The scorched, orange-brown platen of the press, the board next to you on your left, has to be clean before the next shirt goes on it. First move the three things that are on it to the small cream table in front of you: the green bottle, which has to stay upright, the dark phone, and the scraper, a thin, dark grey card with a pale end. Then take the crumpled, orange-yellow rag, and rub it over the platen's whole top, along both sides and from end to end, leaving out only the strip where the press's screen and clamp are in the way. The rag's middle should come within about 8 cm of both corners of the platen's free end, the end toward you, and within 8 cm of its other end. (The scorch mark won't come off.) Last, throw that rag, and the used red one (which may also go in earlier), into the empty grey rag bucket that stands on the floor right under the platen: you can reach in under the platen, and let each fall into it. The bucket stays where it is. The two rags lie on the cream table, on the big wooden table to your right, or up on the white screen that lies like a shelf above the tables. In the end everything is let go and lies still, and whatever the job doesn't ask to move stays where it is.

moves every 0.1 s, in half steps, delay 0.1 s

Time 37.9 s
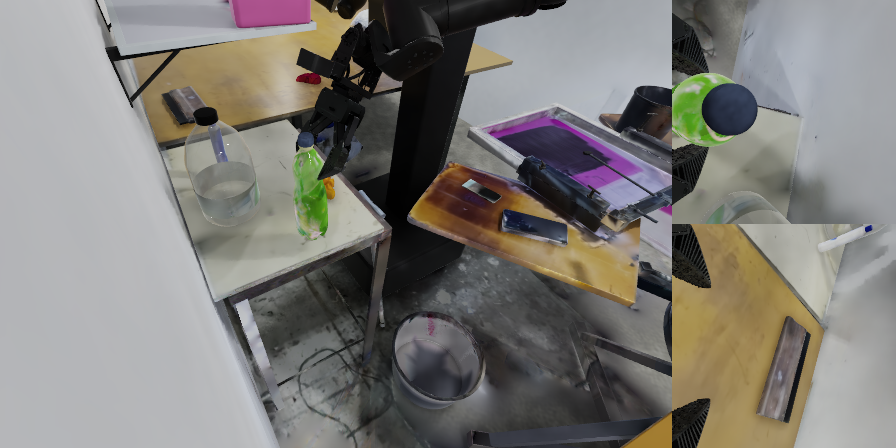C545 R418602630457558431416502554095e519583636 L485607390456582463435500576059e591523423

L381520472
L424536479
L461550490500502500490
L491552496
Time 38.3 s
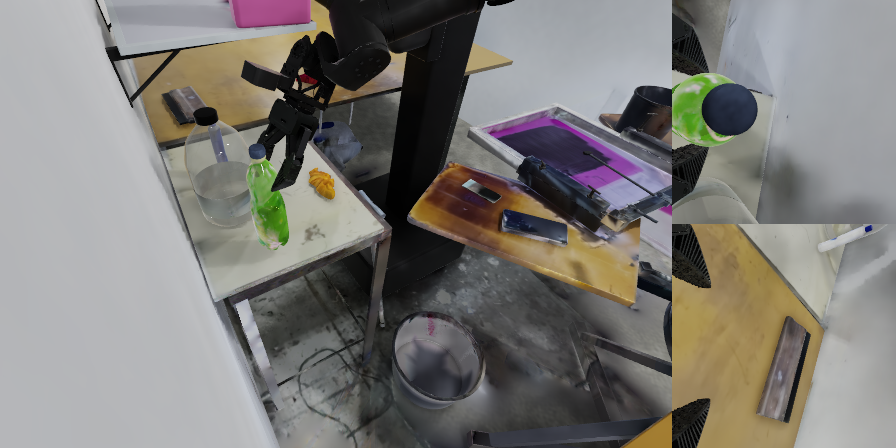C545 R418602630457558431416502554095e519583636 L465613386456582464437500577059e570522420

L497540501
L494518501
L496508502
L494502501
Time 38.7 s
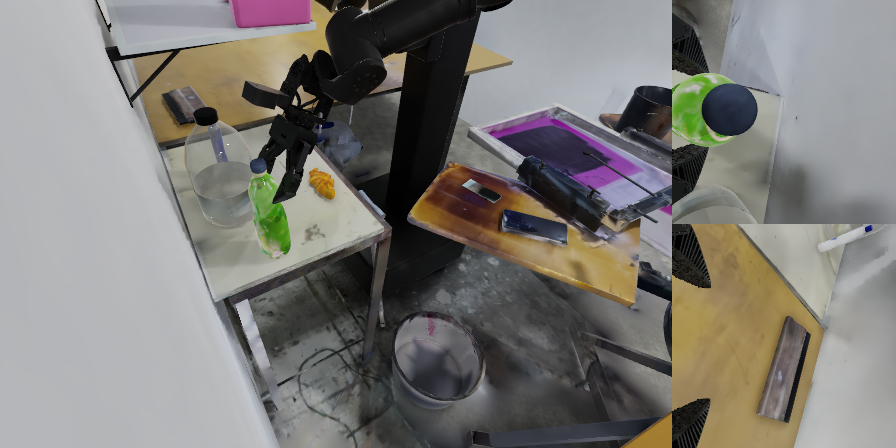C545 R418602630457558431416502554095e519583636 L465618385456582464437500577059e567523420

L494500501
L494500501
L494500501
L496500499
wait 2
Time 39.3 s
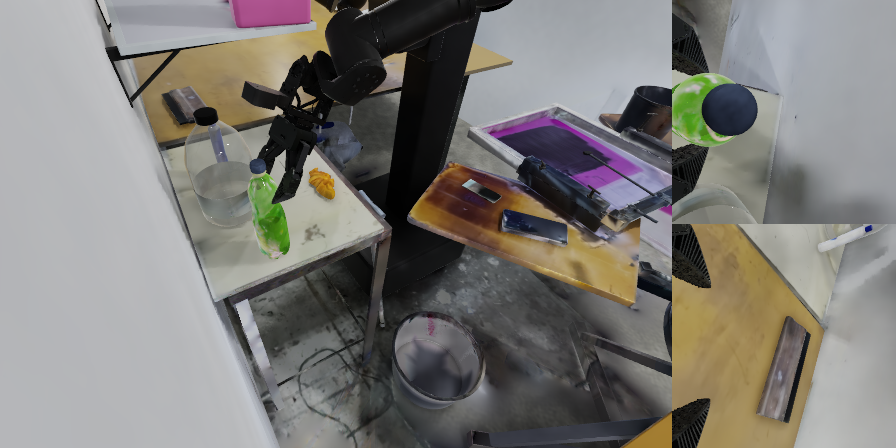C545 R418602630457558431416502554095e519583636 L465618385456582464437500577059e567523420

hold
hold
L499500502499500502537
L500498500499500502537
L502500501500500500533
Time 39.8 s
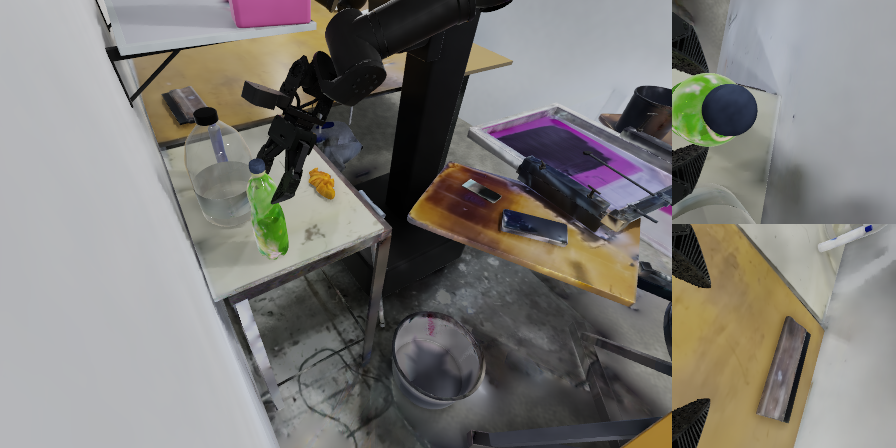C545 R418602630457558431416502554095e519583636 L464618385455582464437500577069e567524420

L504502501499500497518
L504502501499500497505
hold
L513486509
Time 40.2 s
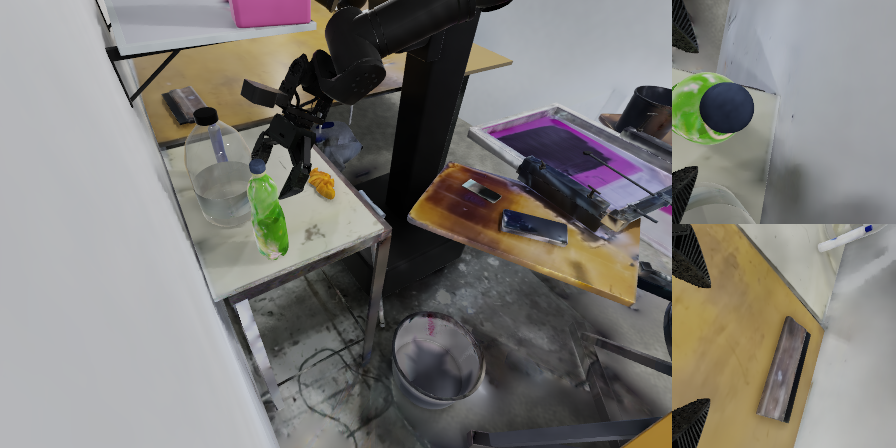C545 R418602630457558431416502554095e519583636 L464617385455582463437500578095e569523420

L522468518
L548442533502498501500
L569424545503496499500
L598454548505492496500
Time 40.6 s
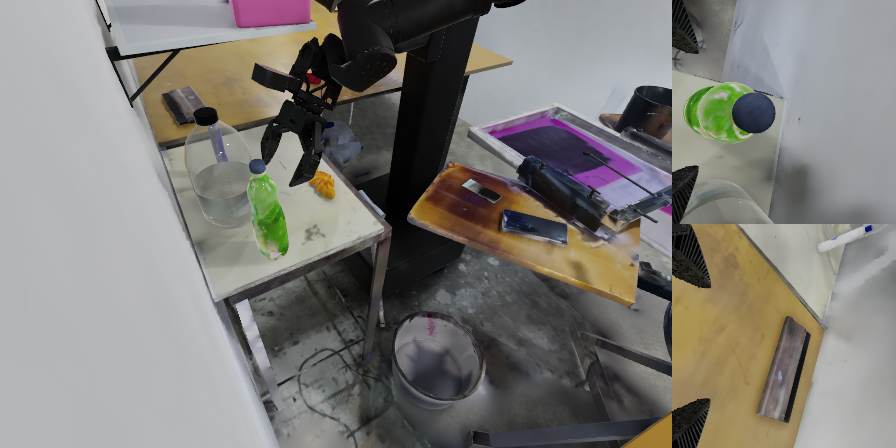C545 R418602630457558431416502554095e519583636 L472611390457583463436501576094e577522421

L609488546506490495500
L631526546510486492500
L636536545511482491500
L642544544512476489500
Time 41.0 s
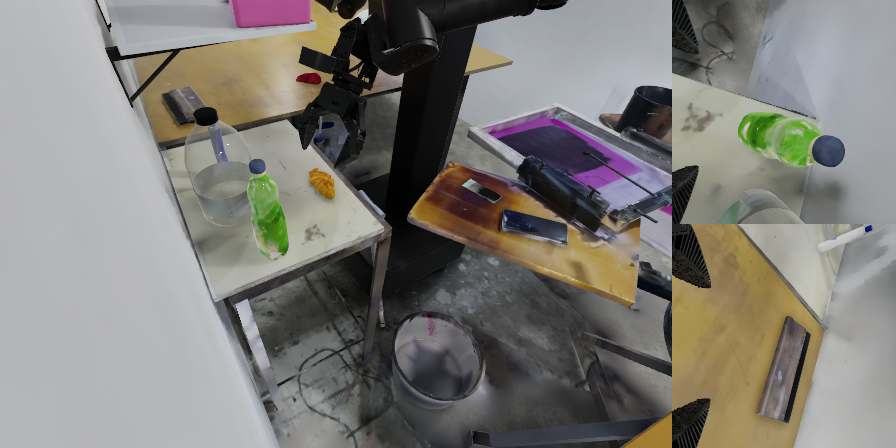C545 R418602630457558431416502554095e519583636 L495609398464586464429500570094e597524425

L639546545514474490500
L642548544516470491500
L645546544516466491500
L644546545516460491500
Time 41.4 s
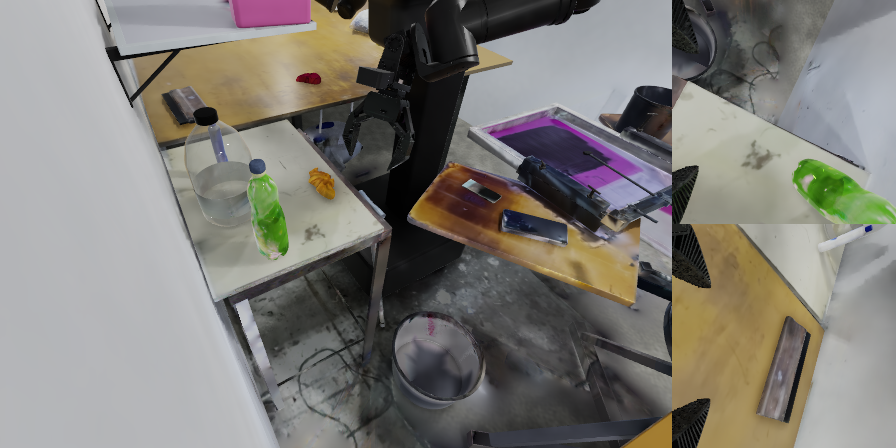C545 R418602630457558431416502554095e519583636 L527619407479592466415499552094e619528438

L642546544516456491500
L642548547517450492500
L642548547518446495500
L643546550517440497500e565512610
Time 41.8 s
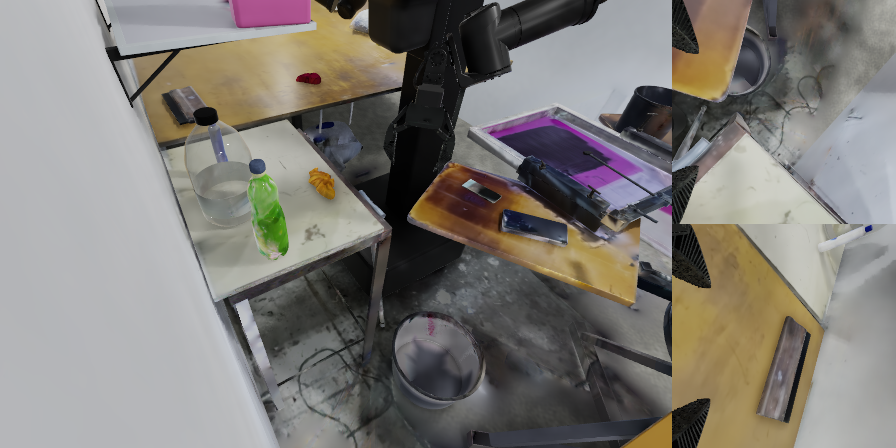C545 R418602630457558431416502554095e519583636 L552626414492595471403499524094e633530453

L643546550516436499500e556512616
L637544555514434500500
L636542557512432501500
L632542562507430500500
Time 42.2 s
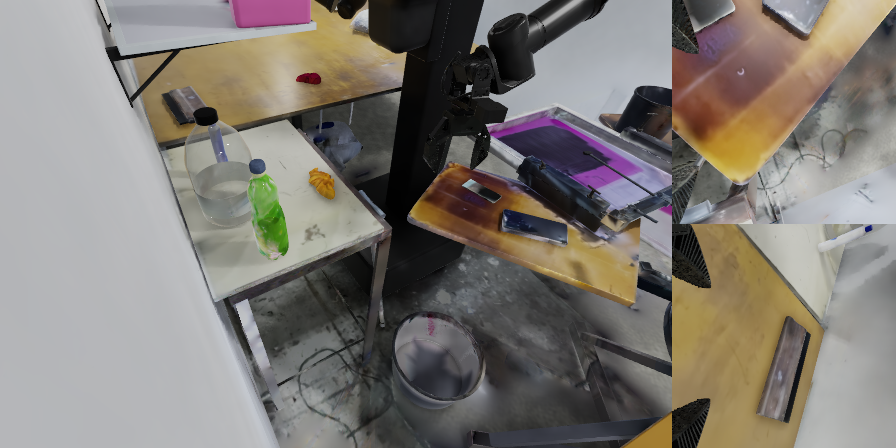C545 R418602630457558431416502554095e519583636 L584636424505598480404499472094e644532478

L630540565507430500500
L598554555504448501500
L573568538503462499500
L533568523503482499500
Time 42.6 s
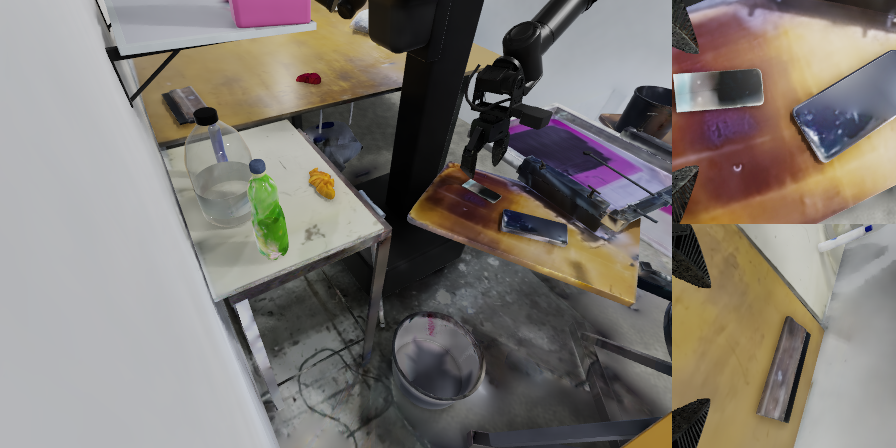C545 R418602630457558431416502554095e519583636 L603644433511598485420500440094e646533495

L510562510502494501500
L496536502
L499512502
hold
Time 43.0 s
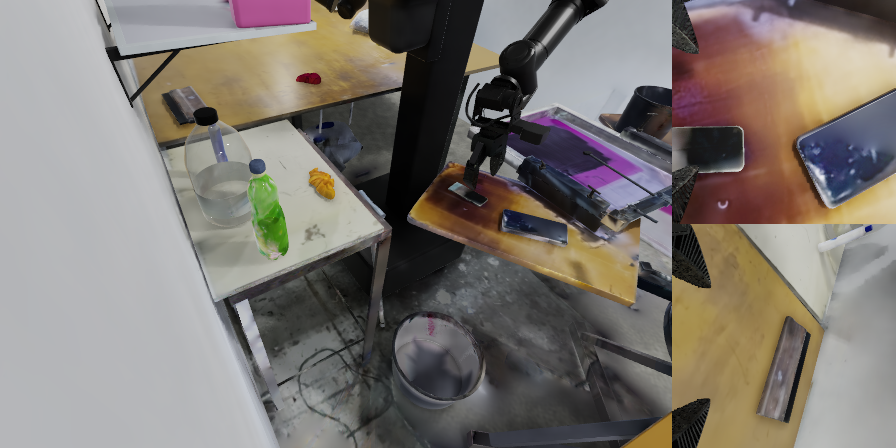C545 R418602630457558431416502554095e519583636 L606654435511599487424500435094e645538496

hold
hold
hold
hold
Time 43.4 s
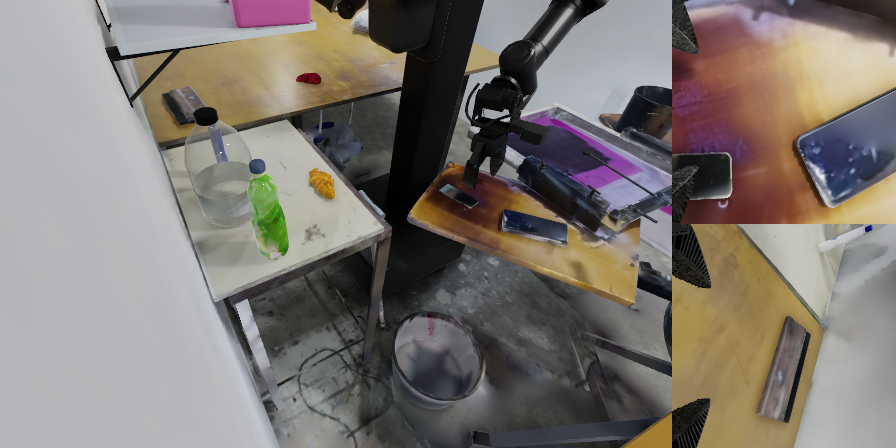C545 R418602630457558431416502554095e519583636 L606654435511599487424500435094e645539496

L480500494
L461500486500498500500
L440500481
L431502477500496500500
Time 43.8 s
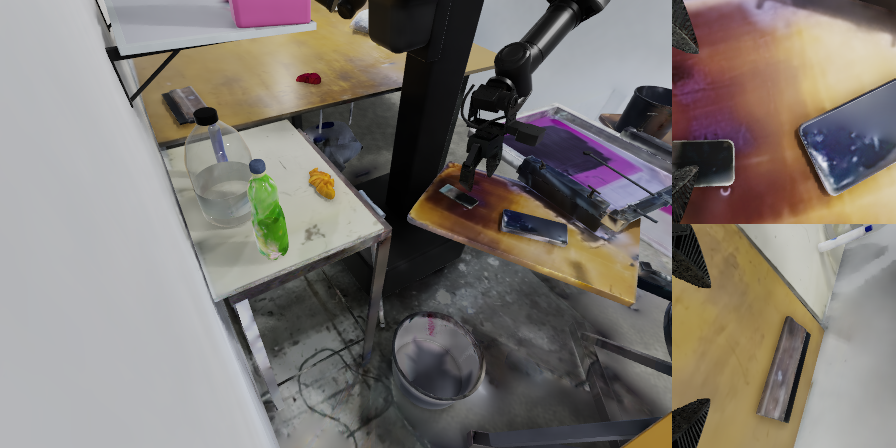C545 R418602630457558431416502554095e519583636 L601654432512598487425501434094e644543493

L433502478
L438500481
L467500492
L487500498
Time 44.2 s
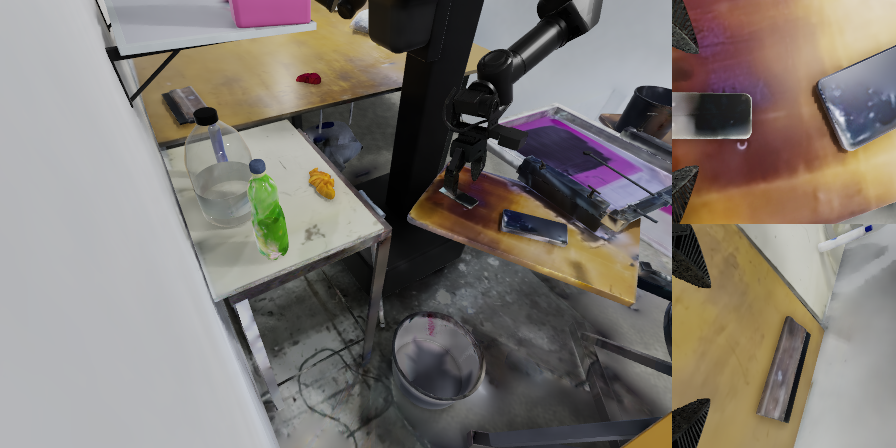C545 R418602630457558431416502554095e519583636 L591654429512598487425501433094e641549488

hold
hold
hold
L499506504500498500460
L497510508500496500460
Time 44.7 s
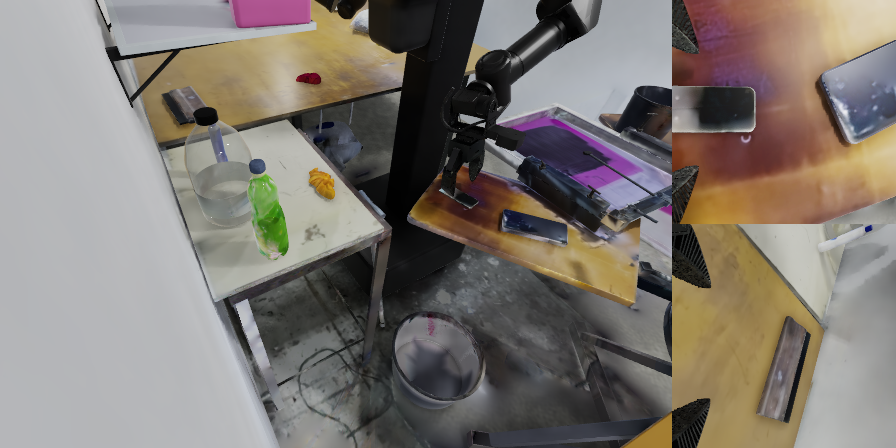C545 R418602630457558431416502554095e519583636 L590654429512598487425500433093e641550487

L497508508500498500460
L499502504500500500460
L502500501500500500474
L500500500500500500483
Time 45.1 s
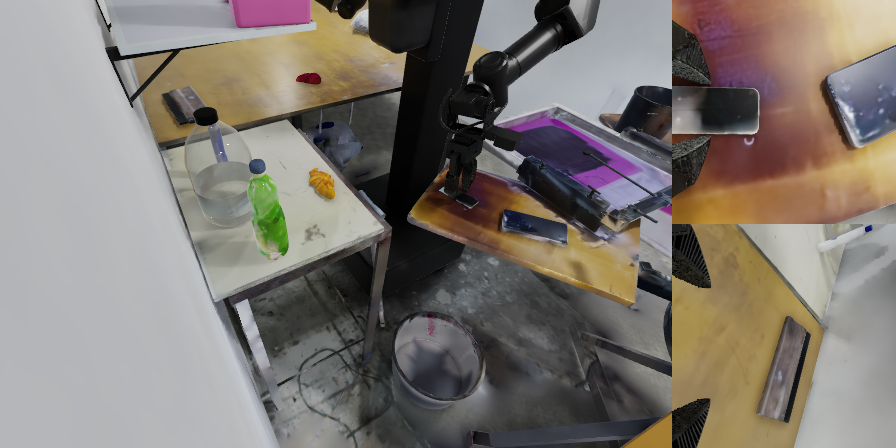C545 R418602630457558431416502554095e519583636 L589655430512598487426500433047e640551487

L500502500500502500490
L500502500500502500490
L492482497500502500490
L483462496
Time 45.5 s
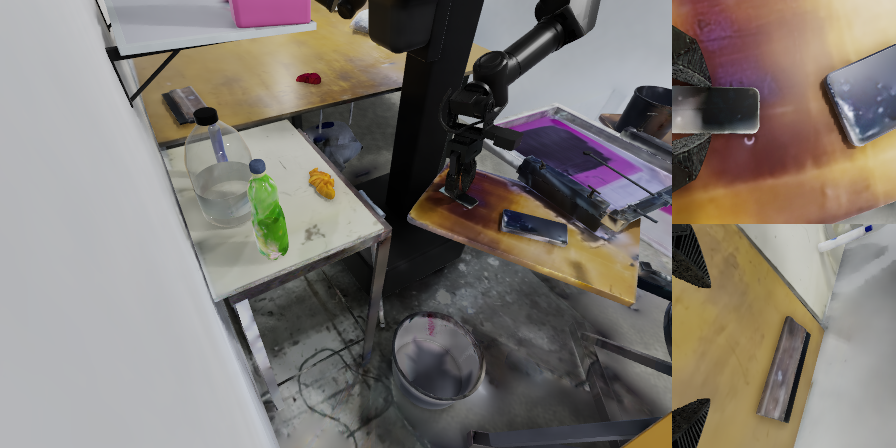C545 R418602630457558431416502554095e519583636 L589654430513598487426501433044e640551486

L447458485499508502490
L418468478499514502490e483510433
L379482471499518502490e459528397
L361494470500520500490
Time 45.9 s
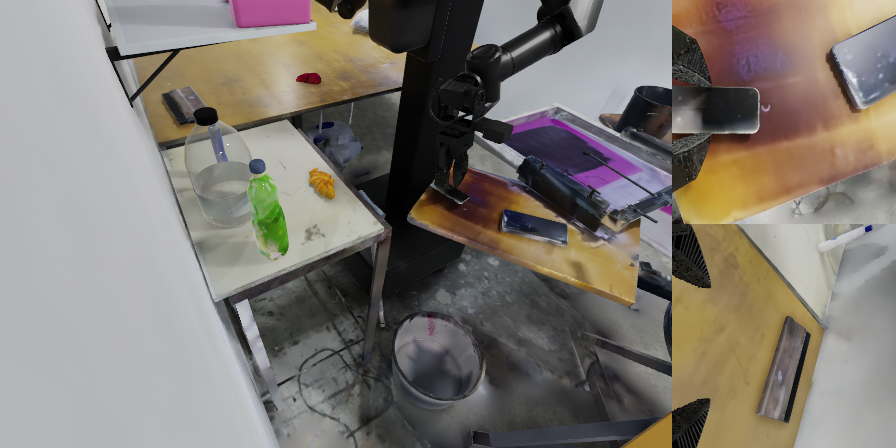C545 R418602630457558431416502554095e519583636 L578648427512598487422501437044e637552479

L348500466499520502490
L347500465498520503490
L358500466499516504490e403522390
L370498466499514502490e401510400
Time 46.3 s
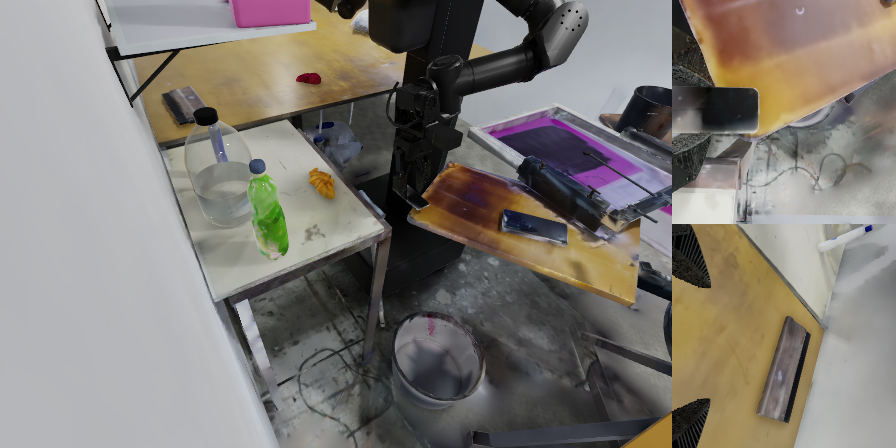C545 R418602630457558431416502554095e519583636 L550649421510599486415501448044e622562458

L383500466497512501490
L384504474499510502490
L386508475499508502490e403532465
L388514476499508502490e401528471
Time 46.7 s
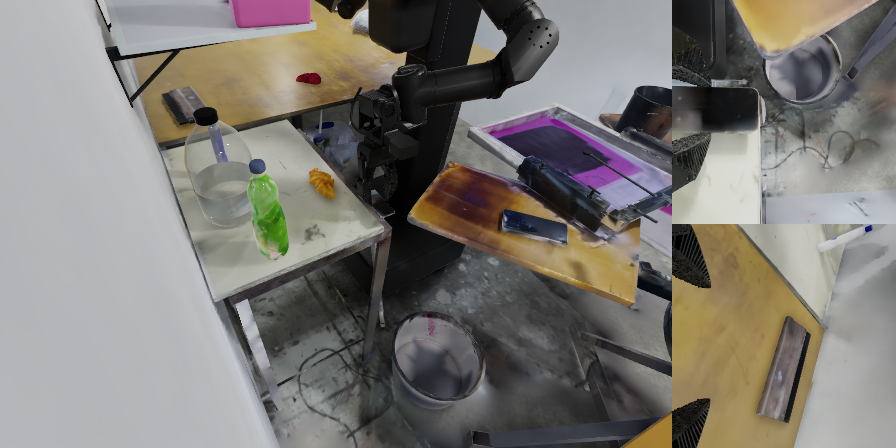C545 R418602630457558431416502554095e519583636 L525651416509598485411501455044e602567445

L423528481499506502490
L455542488
L485542497
L494532501e486498493
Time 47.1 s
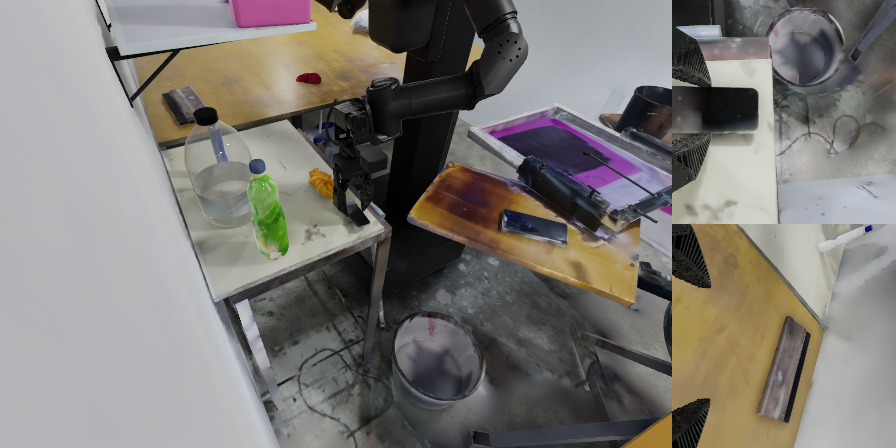C545 R418602630457558431416502554095e519583636 L515657413508598484410500457044e591571443

L498516499e494490488
L502502497
hold
hold
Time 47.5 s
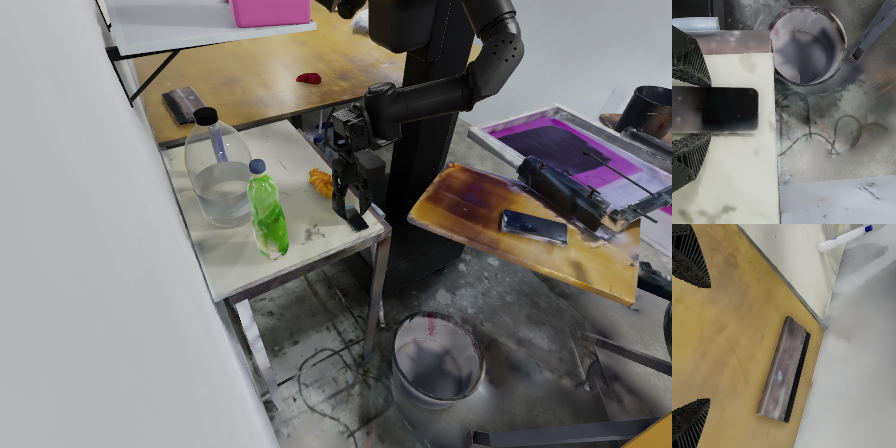C545 R418602630457558431416502554095e519583636 L515660413508598484410500457044e590571442

hold
hold
L500500500500500500540
L500500500500500500540
L500498500500500500540
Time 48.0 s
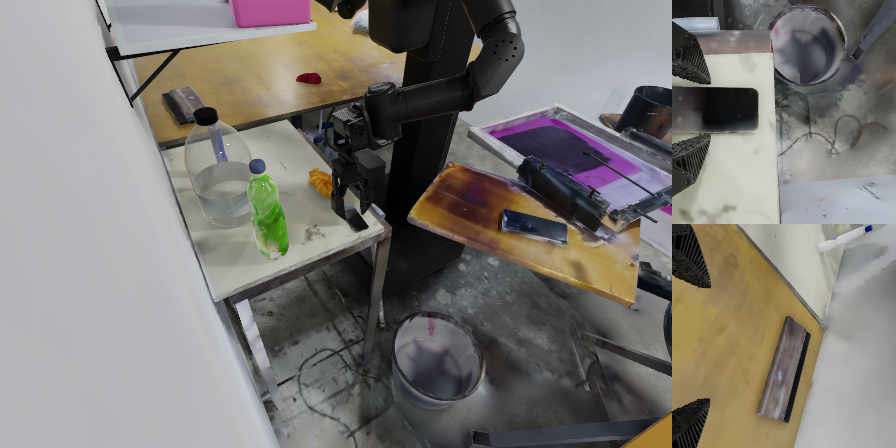C545 R418602630457558431416502554095e519583636 L515660413508598484410500457067e590570442

L500498500500500500527e496484485
L500482500500500500515e500474478
L499464497498502499507
L521456495502490501500
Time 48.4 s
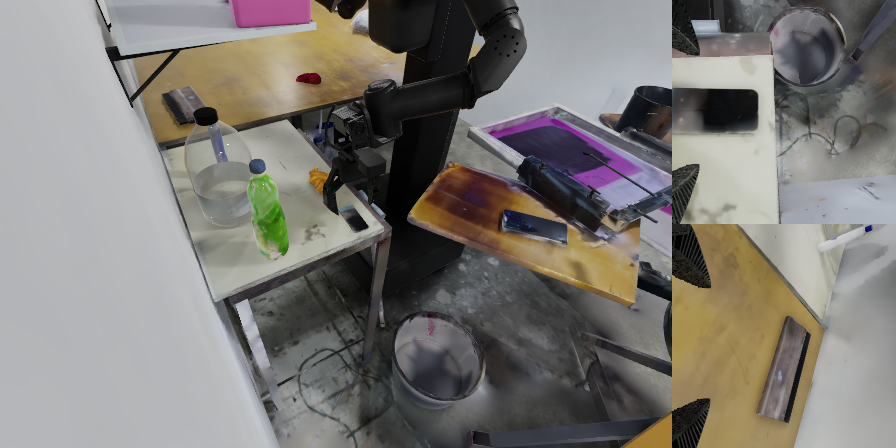C545 R418602630457558431416502554095e519583636 L515656413508598484410501457095e592567439

L543456491506478502500
L585480478509460501500e551446482
L616506473511446502500e561442489
L628514469508448496500
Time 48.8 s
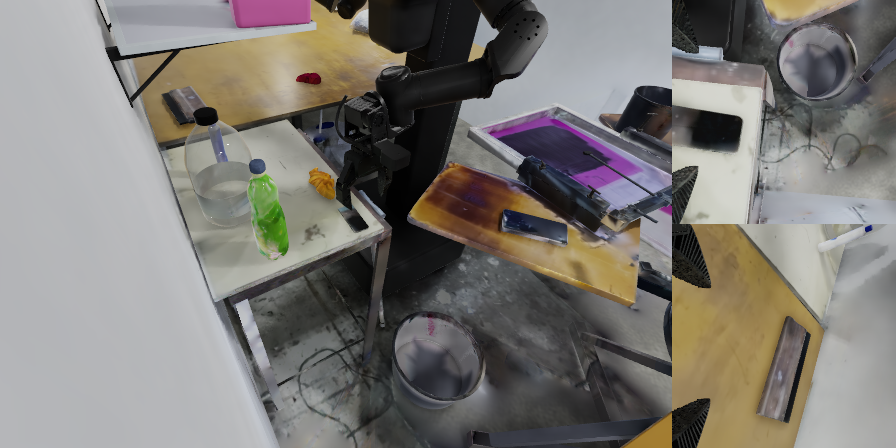C545 R418602630457558431416502554095e519583636 L529652409508599492424501435095e599559437

L622512475505456493500
L629504475504462491500
L643500475504464488500
L651494475501470488500
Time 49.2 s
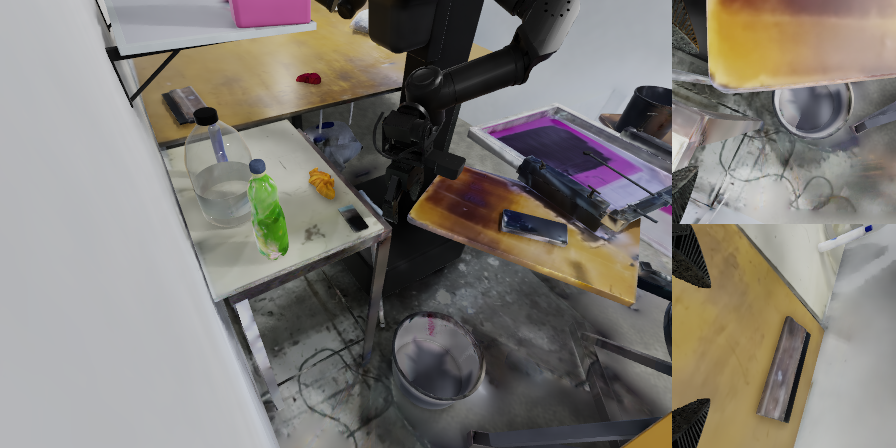C545 R418602630457558431416502554095e519583636 L550653405513599499443507418095e609552439

L656492481499476487500
L659490488498482492500e583484569
L657486494497488493500e584484582
L658486497497488498500
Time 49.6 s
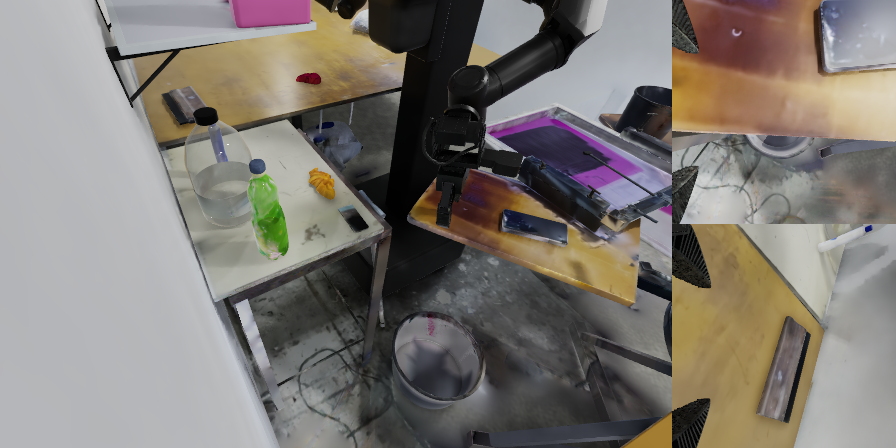C545 R418602630457558431416502554095e519583636 L579651400519598499455508411095e624547448

L653484496494492501500
L654484494492492502500
L652484498493494503500
L623510497493494503500
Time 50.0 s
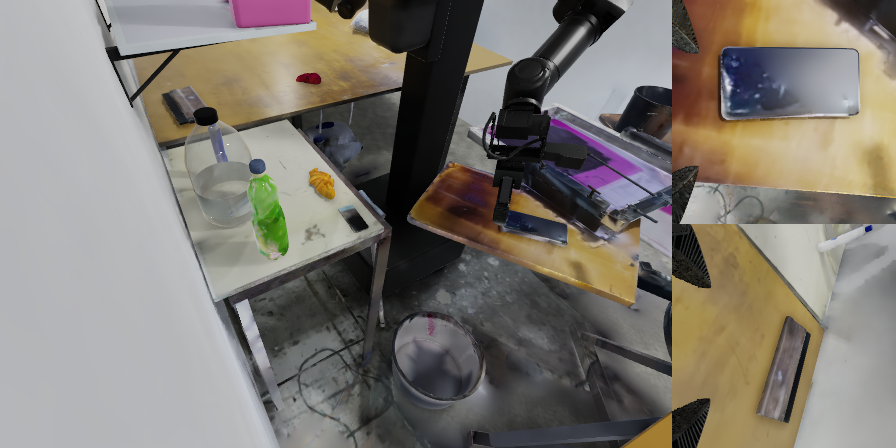C545 R418602630457558431416502554095e519583636 L609648399518598496458504409095e637542465

L598534499495494504500
L548550504
L523556506
L495536504
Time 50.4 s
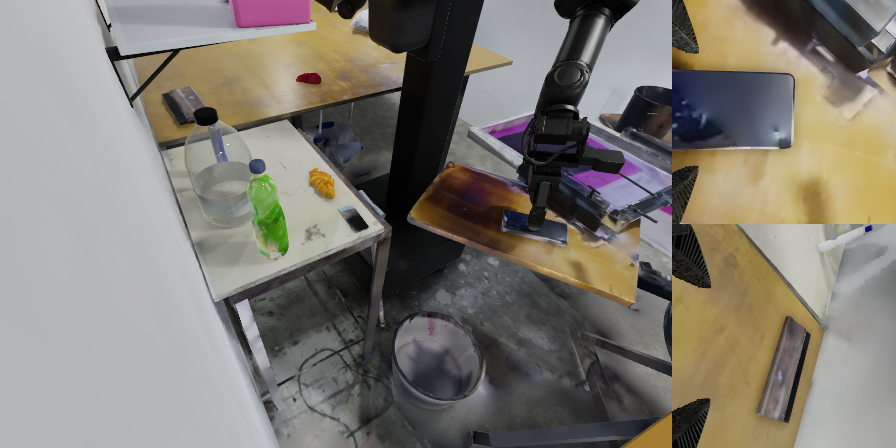C545 R418602630457558431416502554095e519583636 L626655399517598493461500408095e640541471

L492514502
L494504498
L496504499
L494504501
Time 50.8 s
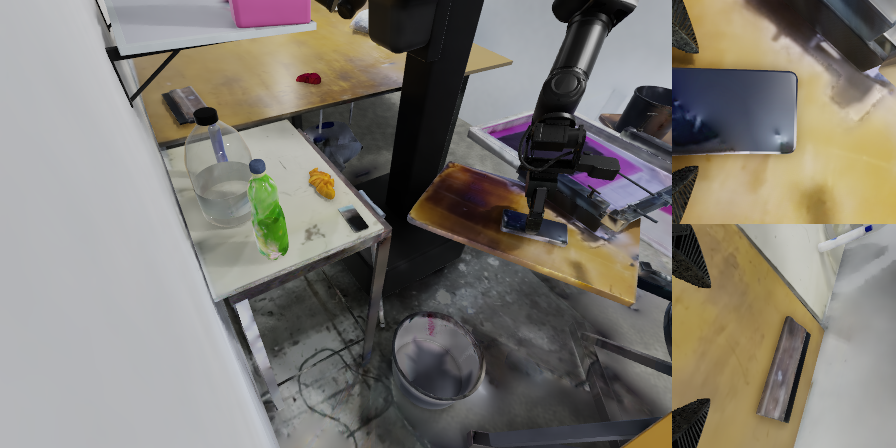C545 R418602630457558431416502554095e519583636 L626656399516598494461501408095e639543471

L493504500
L494502501
hold
hold
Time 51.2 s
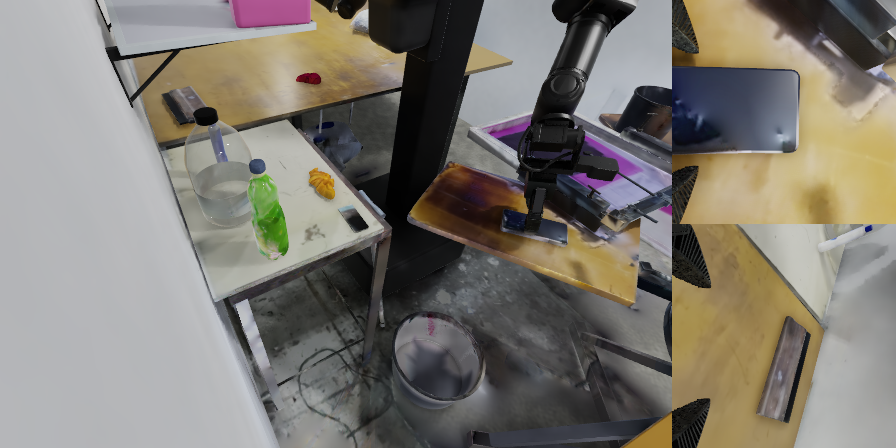C545 R418602630457558431416502554095e519583636 L626657399516598494461500408095e639543470

hold
hold
L502500497500500500460
L505500496500500500460
L505500496500500500460
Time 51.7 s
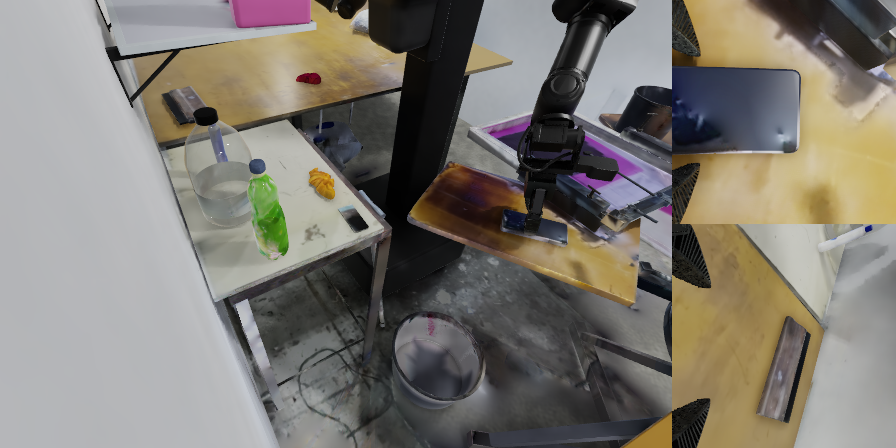C545 R418602630457558431416502554095e519583636 L626657399516599494461500408084e639543470

L501500498500502500460
L501500498498502499460
L501500498498502499460
L493482500
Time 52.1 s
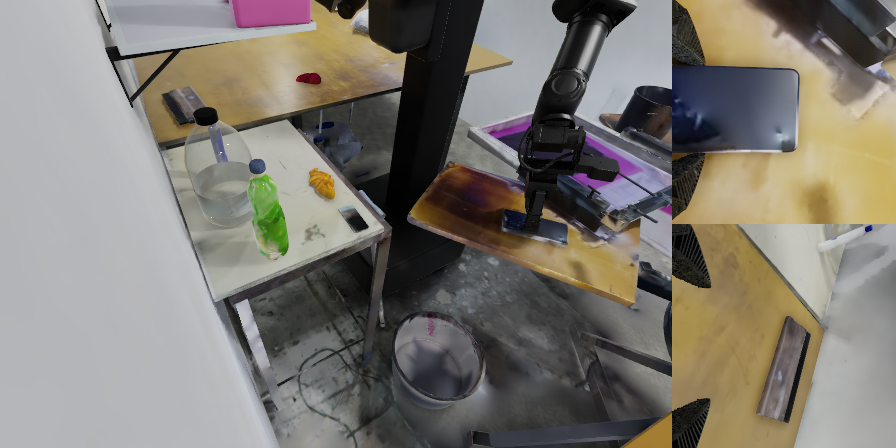C545 R418602630457558431416502554095e519583636 L626657399516598493460500408077e639542470

L483466500
L440460495500498500490
L404464495
L363480491
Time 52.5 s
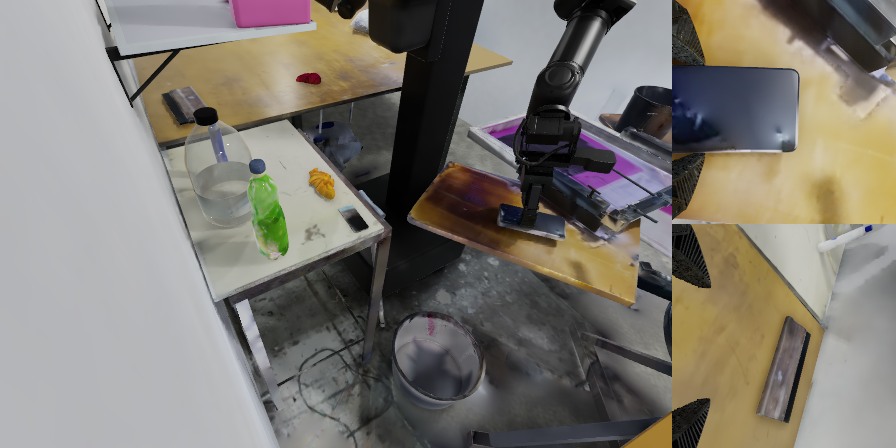C545 R418602630457558431416502554095e519583636 L616651399517598494462501408077e638543468

L353494491
L346500494
L348498495499506502490e441538430
L348498495499510502490e432530426
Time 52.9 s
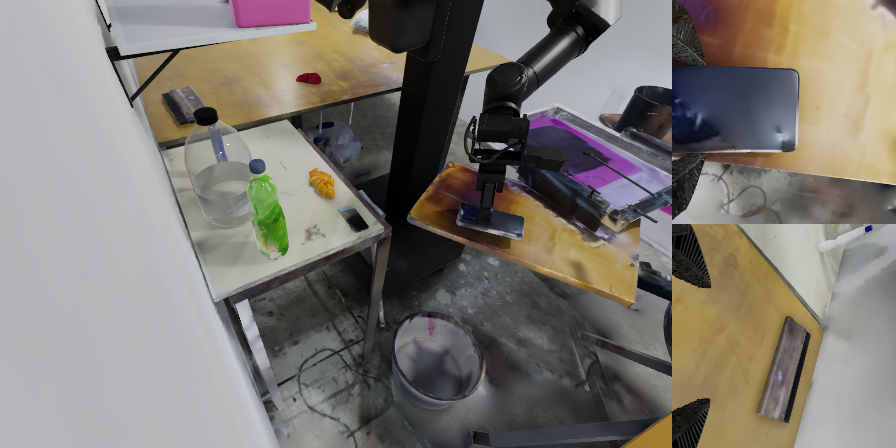C545 R418602630457558431416502554095e519583636 L589650398517598494461501408077e629547456

L345498496499512502490
L347496497499516502490
L349494498499518502490
L359494500499520502490
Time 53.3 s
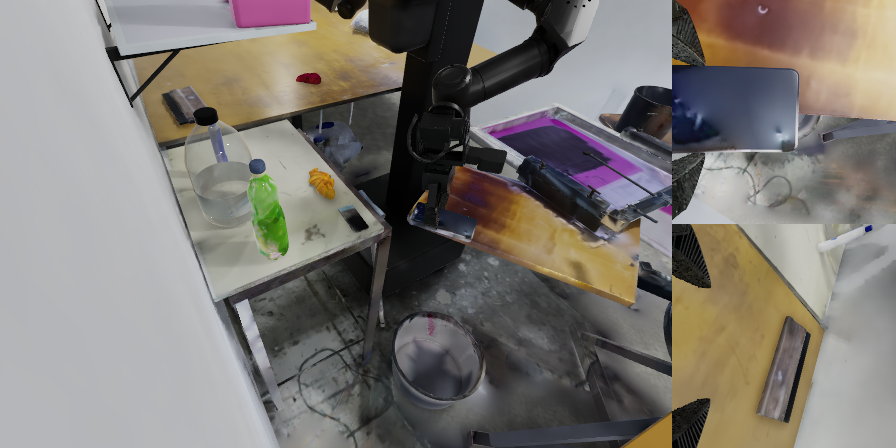C545 R418602630457558431416502554095e519583636 L563651398517598493454501411077e616552443

L364494501499522502490
L362496507499524502490
L358496512498524503490
L352498522499526504490
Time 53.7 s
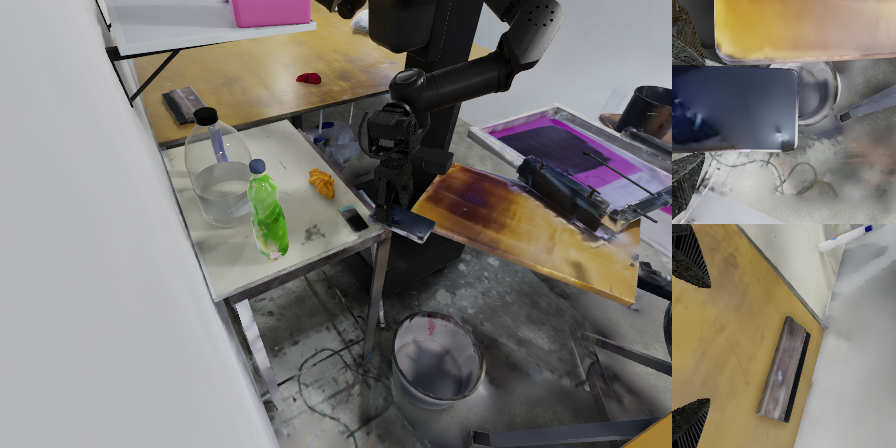C545 R418602630457558431416502554095e519583636 L538651400516598490441502419077e598558436

L351500526501526503490e398536493
L350500531501526503490e391528496
L352498532498526503490
L365504534498522503490
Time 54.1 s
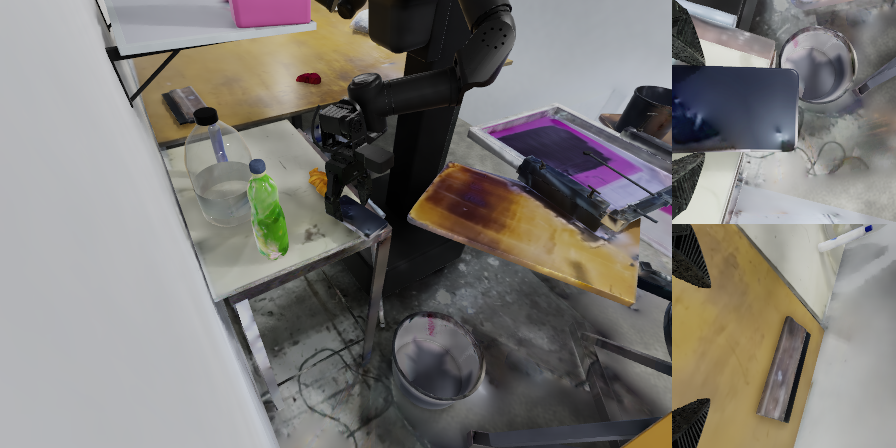C545 R418602630457558431416502554095e519583636 L506652407513598487426501433077e577567436

L381512535499518502490
L425526521500510500490
L460540512e455502508
L488538499e478496500
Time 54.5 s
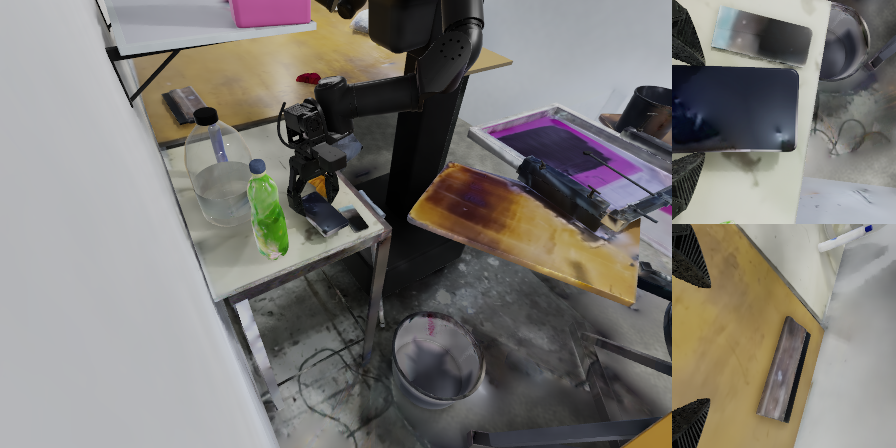C545 R418602630457558431416502554094e519583636 L491657412511599487420501439077e563571440

L496526495
L495512497
L497504501
hold
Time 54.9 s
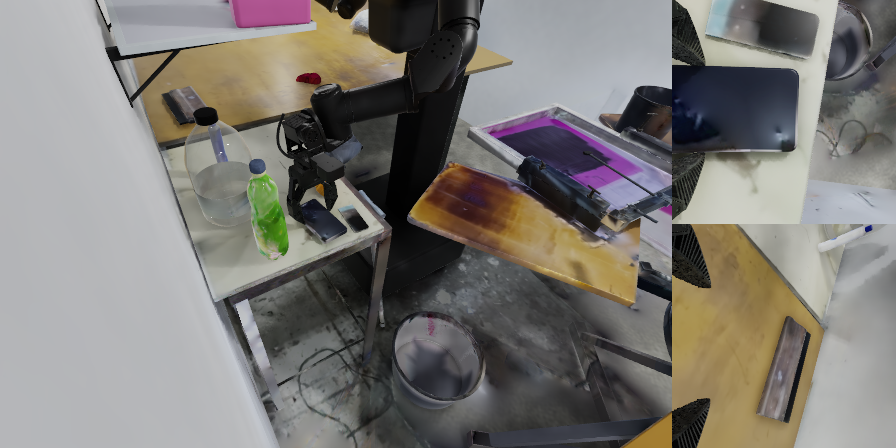C545 R418602630457558431416502554094e519583636 L490662412511598487421501439077e560571440

hold
hold
L497498501499502502514
L498498499499502502511
L501498498500502500509
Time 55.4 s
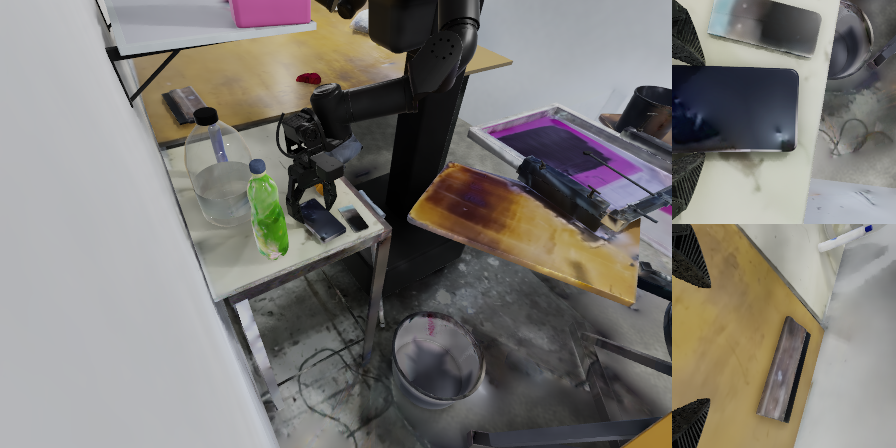C545 R418602630457558431416502554094e519583636 L489661412510598486420500440083e560570440

hold
L503484499e501480484
L502470501e503474478
L497450508
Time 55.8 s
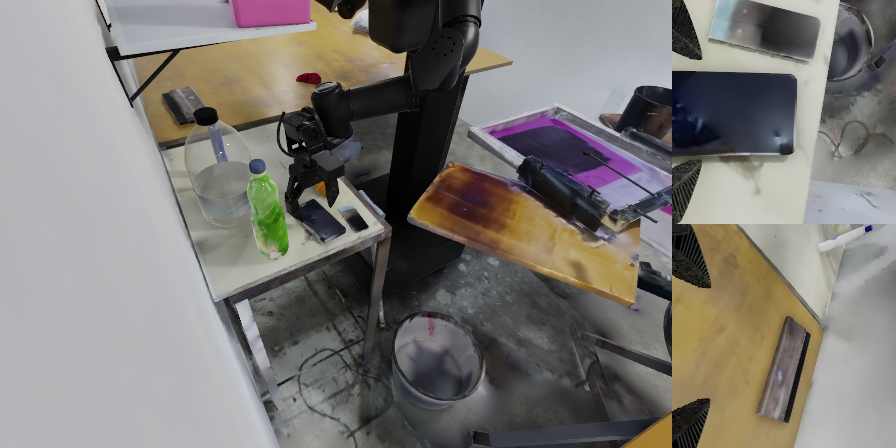C545 R418602630457558431416502554094e519583636 L490659412511598486420501440087e561569438

L500444524
L501464554500506500500
L503486577500508500500
L509500613500510500500e499500502
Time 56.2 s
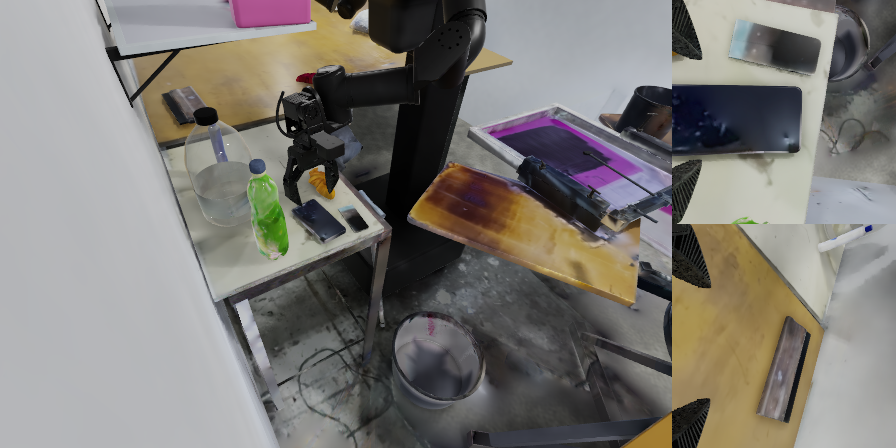C545 R418602630457558431416502554094e519583636 L490651420510598485419500441087e562566436

L513500633500512500500e491502503
L511498622501512498500
L509498603503510499500
L506524569502506501500
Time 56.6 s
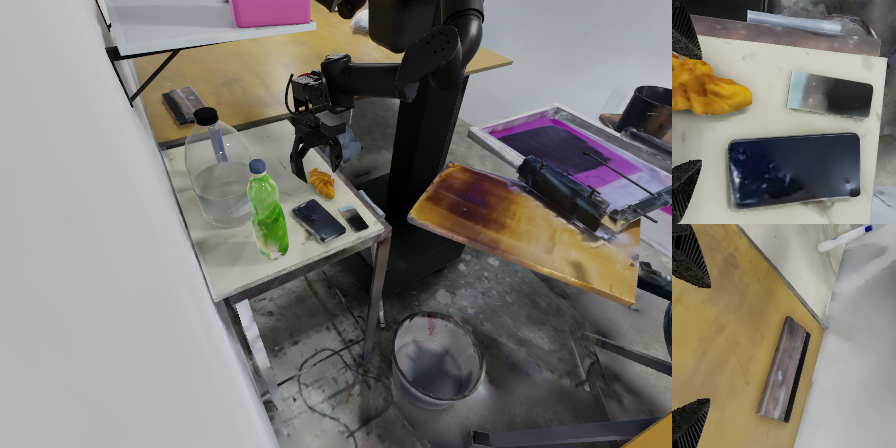C545 R418602630457558431416502554094e519583636 L492651441510598485416500445087e561568437

L505550549e481514516
L507558525e484510513
L503548509
L500526500
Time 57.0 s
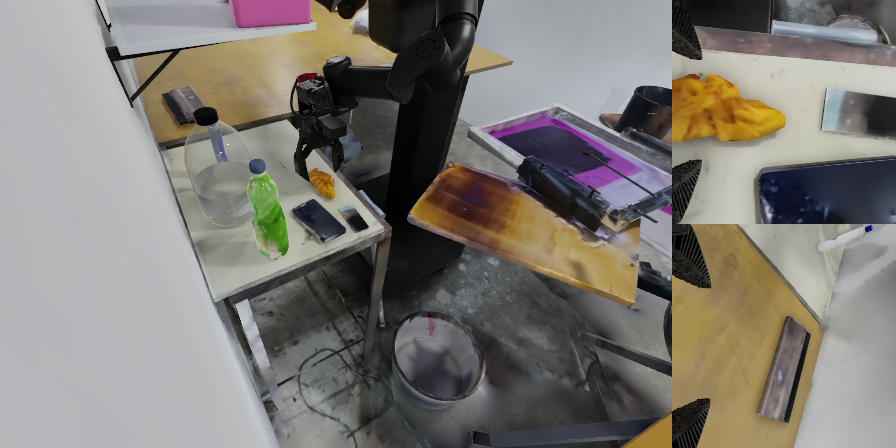C545 R418602630457558431416502554094e519583636 L493660449509598485415499447087e558571440

L504512505
hold
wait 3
L501500498500500500495
L503500495500498500495
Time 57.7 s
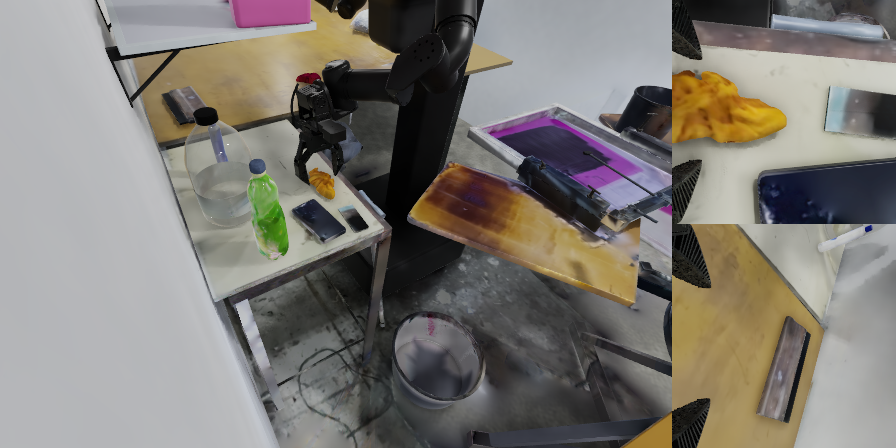C545 R418602630457558431416502554094e519583636 L493661449509598485415500447087e558571441

L505500493500498500495
L506500492500498500492e494486488
L503500495500500500492e490482486
L499496494498502499492
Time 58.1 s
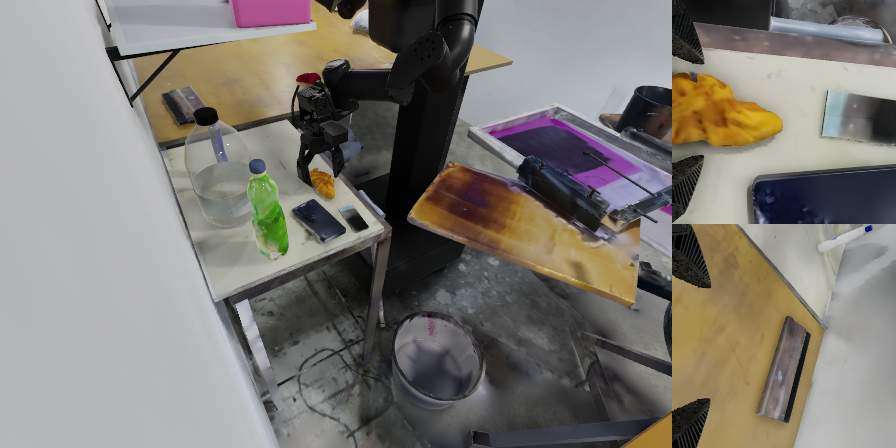C545 R418602630457558431416502554094e519583636 L494662449510599486416500445080e558571440

L498498499498502499492
L503500499500502500492
L502500501500502500492
L501500498500500500492
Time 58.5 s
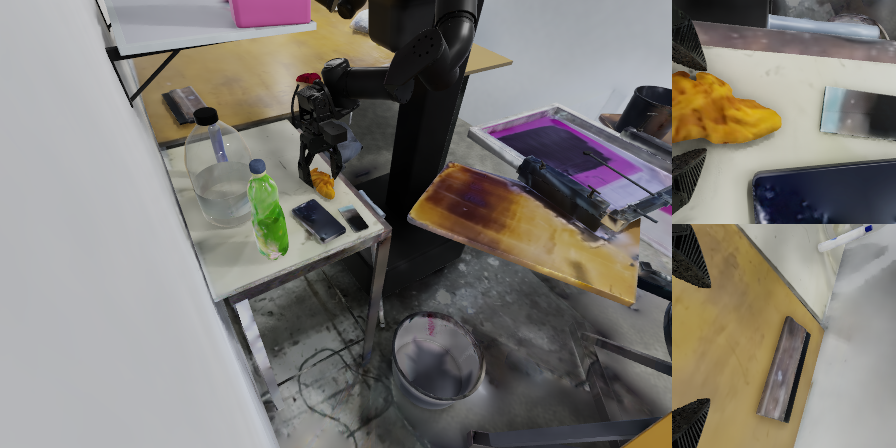C545 R418602630457558431416502554094e519583636 L494662448509598485415500447069e557569439

L500500500500500500492e492490494
L500500500500500500492e492490494
L498498499500502500492
L500500500500500500492
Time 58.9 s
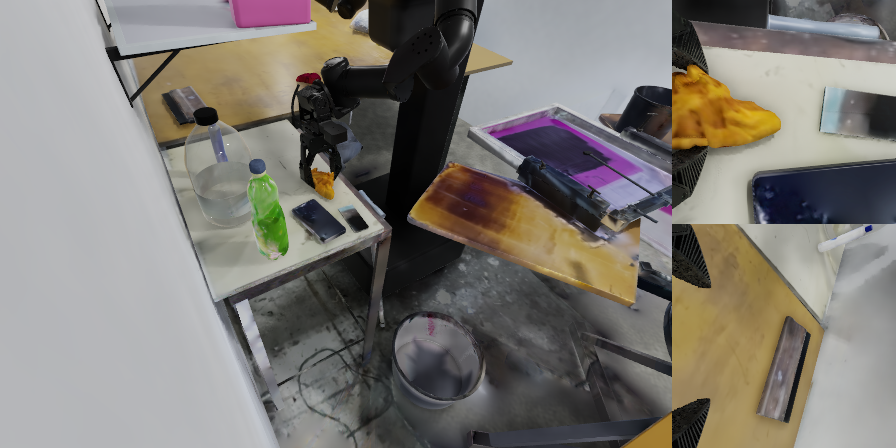C545 R418602630457558431416502554094e519583636 L494662448509598485415500447064e556568439

L503500499500500500495
L502500501500500500506
hold
hold
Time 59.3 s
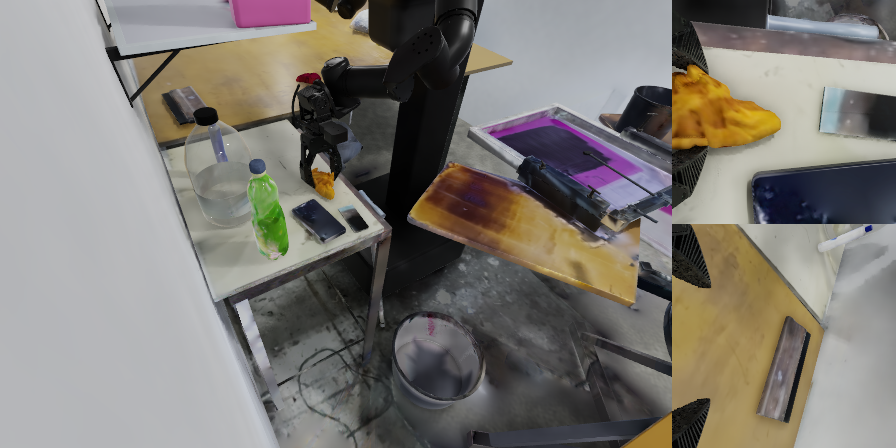C545 R418602630457558431416502554094e519583636 L494662448510598485415500447064e557568438

hold
L504482498
L509462494
L529432479500508500500
